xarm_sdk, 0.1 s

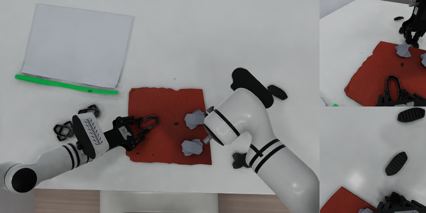R 308 -230 11, 0 0 -100, -71 -70 0, 21. L 298 -20 20, 35 -59 -73, -86 -51 0, 30. Camera 282 -191 843, 9 14 -99, 3 -99 -14
right.set_servo_cartesian([307.9, -230.3, 11.4, -179.7, 0.0, -45.2])
right.set_gripper_position(290)
left.set_servo_cartesian([297.7, -19.9, 20.2, 180.0, -43.2, -59.6])
left.set_gripper_position(409)

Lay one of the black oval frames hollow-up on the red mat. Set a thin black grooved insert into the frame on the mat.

right.set_servo_cartesian([307.9, -229.6, 20.4, -179.8, 0.0, -45.2])
right.set_gripper_position(214)
left.set_servo_cartesian([297.7, -20.0, 20.2, 180.0, -43.2, -59.6])
left.set_gripper_position(294)
